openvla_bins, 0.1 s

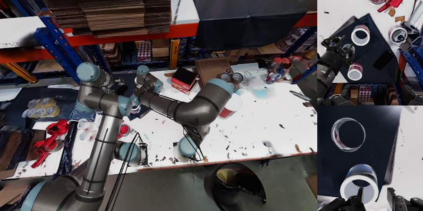R -155 -34 1065, -19 62 76, 70 63 -34, 45. L -271 -132 806, -1 -2 100, -100 7 -1, 87. Camera 1815, -2 -47 -88

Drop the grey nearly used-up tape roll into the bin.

138 117 140 125 129 130 132 128 128 128 128 128 128 255
